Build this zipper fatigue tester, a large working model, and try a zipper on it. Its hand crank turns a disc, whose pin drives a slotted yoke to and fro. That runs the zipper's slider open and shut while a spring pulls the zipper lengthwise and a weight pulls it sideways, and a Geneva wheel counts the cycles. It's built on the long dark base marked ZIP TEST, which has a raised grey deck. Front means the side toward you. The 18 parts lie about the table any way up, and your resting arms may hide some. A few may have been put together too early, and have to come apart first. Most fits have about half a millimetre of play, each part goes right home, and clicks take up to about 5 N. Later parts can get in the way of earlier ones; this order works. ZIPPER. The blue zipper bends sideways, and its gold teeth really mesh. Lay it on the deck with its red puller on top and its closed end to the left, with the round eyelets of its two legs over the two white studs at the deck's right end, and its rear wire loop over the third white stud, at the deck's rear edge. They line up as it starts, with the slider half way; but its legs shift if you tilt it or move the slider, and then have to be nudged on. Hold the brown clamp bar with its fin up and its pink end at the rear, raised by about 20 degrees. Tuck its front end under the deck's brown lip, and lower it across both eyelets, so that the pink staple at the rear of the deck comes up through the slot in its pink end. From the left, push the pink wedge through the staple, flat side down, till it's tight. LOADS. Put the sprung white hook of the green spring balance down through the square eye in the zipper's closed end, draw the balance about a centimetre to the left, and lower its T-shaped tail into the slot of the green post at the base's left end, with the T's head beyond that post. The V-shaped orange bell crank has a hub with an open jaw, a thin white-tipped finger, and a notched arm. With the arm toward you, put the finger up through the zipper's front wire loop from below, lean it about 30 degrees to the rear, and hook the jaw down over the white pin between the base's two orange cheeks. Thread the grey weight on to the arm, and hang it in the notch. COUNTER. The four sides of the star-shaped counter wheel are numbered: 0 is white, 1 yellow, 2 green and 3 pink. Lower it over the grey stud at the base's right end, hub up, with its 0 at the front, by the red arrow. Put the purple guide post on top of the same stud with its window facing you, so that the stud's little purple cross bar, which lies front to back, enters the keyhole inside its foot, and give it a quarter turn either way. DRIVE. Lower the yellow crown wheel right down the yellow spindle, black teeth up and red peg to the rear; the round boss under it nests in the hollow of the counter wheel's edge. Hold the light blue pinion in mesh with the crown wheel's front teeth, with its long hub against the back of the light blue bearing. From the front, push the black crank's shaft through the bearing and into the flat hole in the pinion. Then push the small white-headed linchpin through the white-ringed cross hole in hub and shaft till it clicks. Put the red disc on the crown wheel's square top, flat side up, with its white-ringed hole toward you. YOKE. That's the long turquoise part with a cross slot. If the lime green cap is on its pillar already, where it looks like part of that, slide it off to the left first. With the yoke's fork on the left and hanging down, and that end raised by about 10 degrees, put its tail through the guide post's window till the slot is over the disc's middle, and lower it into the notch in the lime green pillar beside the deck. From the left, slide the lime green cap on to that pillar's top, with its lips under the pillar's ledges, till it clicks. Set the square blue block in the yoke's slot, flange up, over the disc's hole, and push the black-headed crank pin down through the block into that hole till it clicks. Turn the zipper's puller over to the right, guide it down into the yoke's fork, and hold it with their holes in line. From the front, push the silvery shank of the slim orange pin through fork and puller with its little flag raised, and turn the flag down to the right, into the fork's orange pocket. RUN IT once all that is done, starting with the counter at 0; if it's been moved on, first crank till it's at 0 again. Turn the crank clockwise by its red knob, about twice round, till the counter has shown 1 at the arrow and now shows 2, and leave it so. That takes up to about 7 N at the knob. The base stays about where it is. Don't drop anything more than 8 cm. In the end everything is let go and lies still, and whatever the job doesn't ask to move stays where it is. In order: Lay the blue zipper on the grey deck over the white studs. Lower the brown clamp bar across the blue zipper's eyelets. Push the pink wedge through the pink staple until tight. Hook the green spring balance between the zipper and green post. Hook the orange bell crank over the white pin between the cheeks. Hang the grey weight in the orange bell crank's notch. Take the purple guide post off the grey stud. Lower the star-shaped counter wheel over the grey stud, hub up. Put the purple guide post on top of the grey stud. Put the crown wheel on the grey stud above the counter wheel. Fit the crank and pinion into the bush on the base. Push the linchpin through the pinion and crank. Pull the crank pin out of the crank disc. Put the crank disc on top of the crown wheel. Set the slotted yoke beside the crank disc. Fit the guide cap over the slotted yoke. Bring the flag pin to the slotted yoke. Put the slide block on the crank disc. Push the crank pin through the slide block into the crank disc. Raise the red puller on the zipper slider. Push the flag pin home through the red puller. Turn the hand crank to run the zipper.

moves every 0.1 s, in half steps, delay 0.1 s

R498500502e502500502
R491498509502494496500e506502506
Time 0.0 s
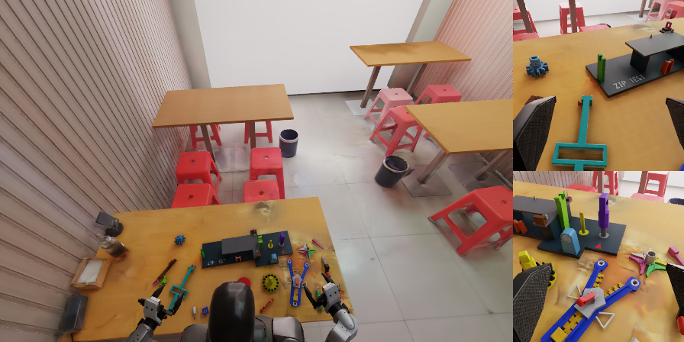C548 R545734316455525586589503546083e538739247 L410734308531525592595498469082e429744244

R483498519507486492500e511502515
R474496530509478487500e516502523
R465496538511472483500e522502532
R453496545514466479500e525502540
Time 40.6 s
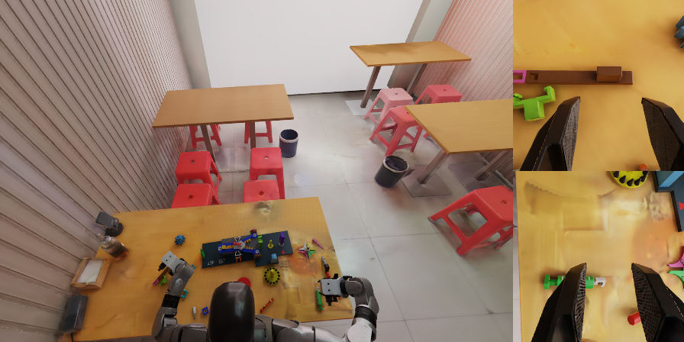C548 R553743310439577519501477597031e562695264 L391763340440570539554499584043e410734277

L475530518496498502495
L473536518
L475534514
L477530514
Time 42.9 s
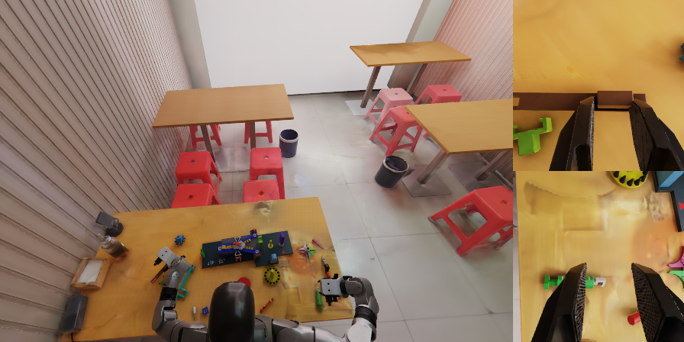C548 R553743310439577519501477597031e562695264 L385763344440571537554502584023e410731281

L494494500
L494494500
L496496500
L498496500
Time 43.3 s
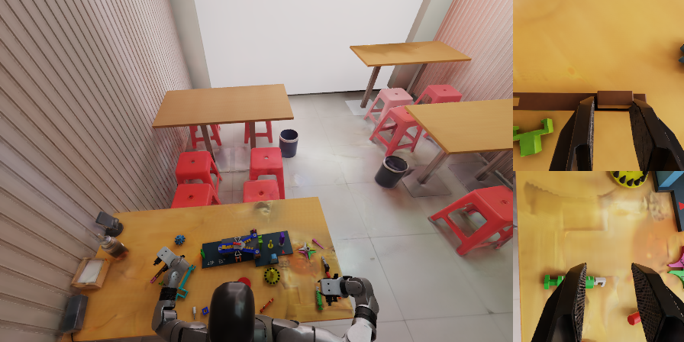C548 R553743310439577519501477597031e562695264 L385762344439571537553502585023e410731281

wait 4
L519484515508510503490
L538468531516522507490
L567452565527544514490
L586448589533560518490
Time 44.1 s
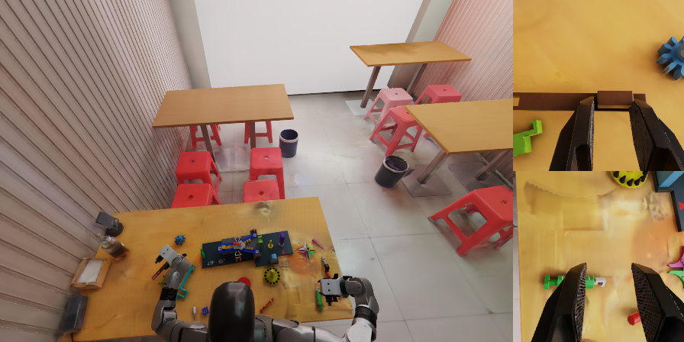C548 R553743310439577519501477597031e562695264 L389758348442567546560497580023e410731282

L603446596532570522490
L616448591530574522490
L627454578526576522490
L633458566524576524490
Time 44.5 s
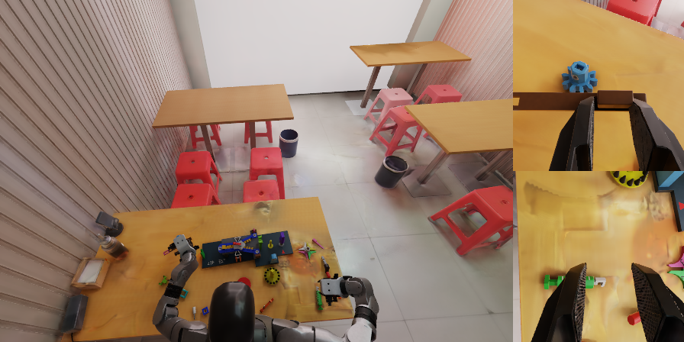C548 R553743310439577519501477597031e562695264 L407748365462548579588492547023e410729285

L645464551520578524490
L650468537518580525490
L657476520514582527490
L658482508512582529490
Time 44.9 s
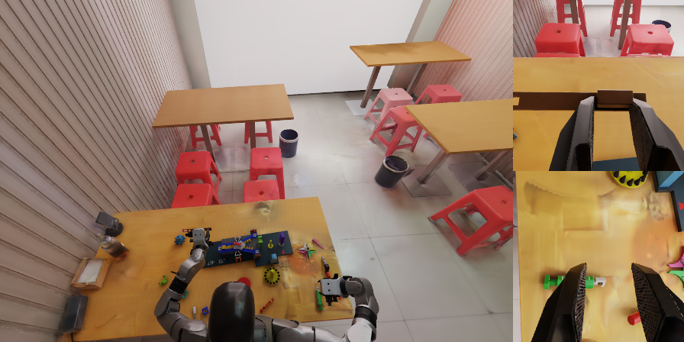C548 R553743310439577519501477597031e562695264 L431739375499533594600502500023e412727290

L657492490508582533490
L654500477505582534490
L645512461501580540490
L636518450499578542490
